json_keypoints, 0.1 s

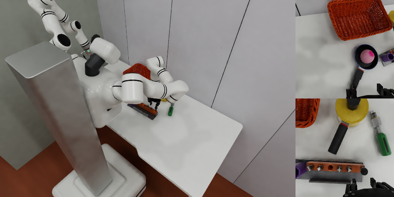R 292 -129 109, 1 1 -100, 12 -99 -1, 36. L 260 300 209, 19 -32 -93, -34 -91 25, 50. Camera -392 -618 1027, 55 43 -72, 62 -79 0
{"right": {"points": [291.3, -129.9, 229.1, 288.5, -100.9, 109.4, 295.3, -156.7, 108.9]}, "left": {"points": [236.7, 338.4, 320.3, 247.5, 267.8, 217.7, 271.6, 331.4, 200.5]}}

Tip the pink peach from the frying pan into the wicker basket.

{"right": {"points": [269.0, -124.7, 229.1, 262.8, -96.8, 109.2, 274.9, -152.0, 109.1]}, "left": {"points": [236.7, 338.5, 320.3, 247.5, 267.9, 217.7, 271.5, 331.4, 200.5]}}
